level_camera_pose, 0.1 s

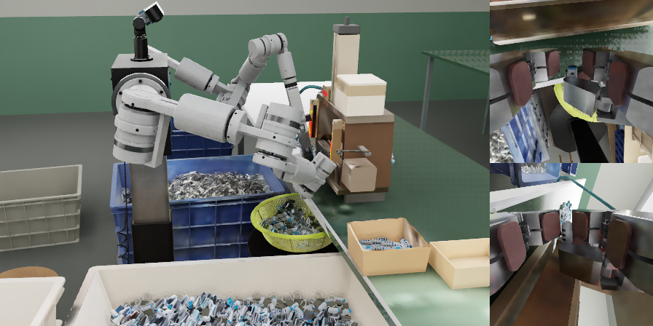R 203 687 1903, 7 15 99, -25 -95 16, 18. L 240 680 1894, 25 96 -15, -6 -14 -99, 40. Camera 769, 0 34 94, 100 0 0
R551672726507515599475405516018 L560670724525596485494486401040

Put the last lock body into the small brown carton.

R551672726507515599475405516017 L560669723525596485494486401036
